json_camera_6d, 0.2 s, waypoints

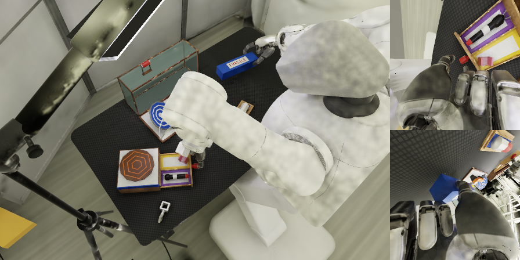R 280 -350 1312, -46 67 58, 48 74 -47, 54, tips -47 -66 202, -44 -131 202, -18 -77 99, 1 -78 93, 19 -85 82. L 8 128 1050, -15 86 49, -19 -51 84, 39, tips -50 74 198, -48 122 199, -21 74 101, -1 77 95, 18 83 84. Camera 1043, 0 -52 -86
{"right": {"position": [0.280, -0.350, 1.312], "rotation": [0.748, -0.063, 0.661, 0.479, 0.740, -0.472], "gripper": 0.054, "thumb": [-0.047, -0.066, 0.202], "index": [-0.044, -0.131, 0.202], "middle": [-0.018, -0.077, 0.099], "ring": [0.001, -0.078, 0.093], "little": [0.019, -0.085, 0.082]}, "left": {"position": [0.008, 0.128, 1.050], "rotation": [-0.971, -0.029, -0.239, -0.190, -0.514, 0.837], "gripper": 0.039, "thumb": [-0.050, 0.074, 0.198], "index": [-0.048, 0.122, 0.199], "middle": [-0.021, 0.074, 0.101], "ring": [-0.001, 0.077, 0.095], "little": [0.018, 0.083, 0.084]}}

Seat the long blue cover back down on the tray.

{"right": {"position": [0.269, -0.342, 1.265], "rotation": [0.747, -0.062, 0.661, 0.477, 0.742, -0.470], "gripper": 0.012, "thumb": [-0.047, -0.066, 0.202], "index": [-0.044, -0.131, 0.202], "middle": [-0.018, -0.077, 0.099], "ring": [0.001, -0.078, 0.093], "little": [0.019, -0.085, 0.082]}, "left": {"position": [0.007, 0.111, 1.021], "rotation": [-0.970, -0.027, -0.240, -0.192, -0.514, 0.836], "gripper": 0.042, "thumb": [-0.050, 0.074, 0.198], "index": [-0.048, 0.122, 0.199], "middle": [-0.021, 0.074, 0.101], "ring": [-0.001, 0.077, 0.095], "little": [0.018, 0.083, 0.084]}}
